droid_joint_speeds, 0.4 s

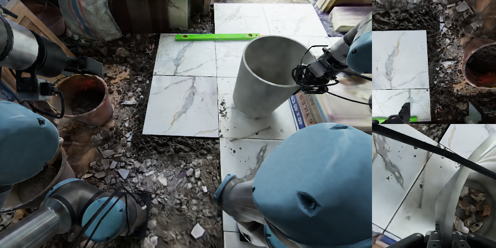R joints 55 -91 103 -97 -82 24, 471 -381 261, 3 15 -99, 86 50 10, 7. L joints 72 -127 113 -104 -82 -16, 374 317 431, 49 -1 -87, 0 100 -1, 87. Camera 68 9 770, 43 5 -90, 6 -100 -2

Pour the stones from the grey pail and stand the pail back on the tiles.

[0.00, 0.00, 0.00, 0.00, 0.00, 0.00, 1.00, 0.00, 0.00, 0.00, 0.00, 0.00, 0.00, 0.01]
